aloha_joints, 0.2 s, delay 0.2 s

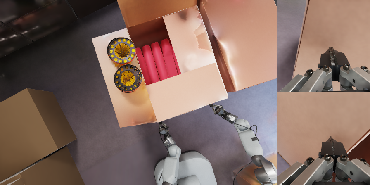R joints -39 60 3 29 9 31 -32, 593 -324 450, 74 46 -49, 64 -71 30, 0. L joints 47 -82 25 -48 -63 -35 -27, 560 123 416, 89 13 -45, 32 -87 37, 0. Camera 723 268 1794, 8 -2 -100, -24 -97 0
[0.826, -1.424, 0.432, -0.833, -1.105, -0.606, -0.474, 0.00, -0.679, 1.039, 0.047, 0.506, 0.161, 0.546, -0.563, 0.00]

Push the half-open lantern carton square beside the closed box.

[0.830, -1.427, 0.434, -0.834, -1.107, -0.605, -0.472, 0.00, -0.675, 1.038, 0.043, 0.507, 0.157, 0.531, -0.575, 0.00]
